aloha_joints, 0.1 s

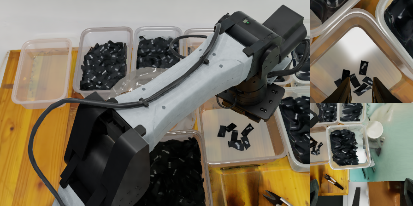R joints -12 77 98 -84 -7 -12, 276 -303 300, 46 3 -89, 3 -100 -1, 98. L joints -45 143 137 -72 1 -12, 369 -112 70, 13 -15 -98, -55 -83 6, 27. Camera -3 -1 703, 52 10 -85, 6 -100 -8
[-0.789, 2.493, 2.385, -1.265, 0.013, -0.212, 0.27, -0.212, 1.349, 1.712, -1.470, -0.125, -0.213, 1.00]

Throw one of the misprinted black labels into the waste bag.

[-0.797, 2.530, 2.422, -1.296, 0.006, -0.185, 0.27, -0.212, 1.349, 1.712, -1.470, -0.125, -0.213, 1.00]
